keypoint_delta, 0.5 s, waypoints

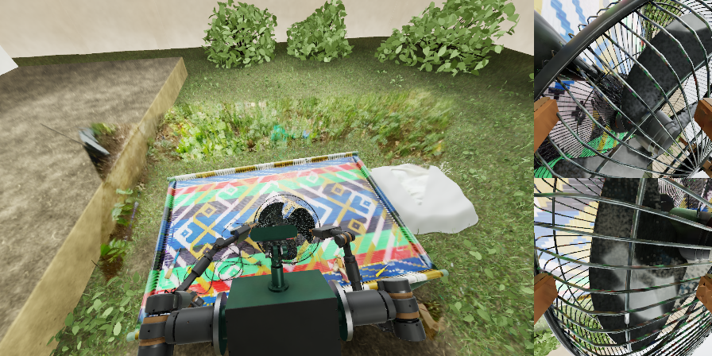R 277 1171 633, -44 72 54, -89 -29 -34, 72. L -131 1260 701, 74 27 62, 30 -95 6, 72. Camera 1442, -2 73 68, 100 3 0

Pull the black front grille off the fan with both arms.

R498499501490500497500500497 L501499499500498499504498497
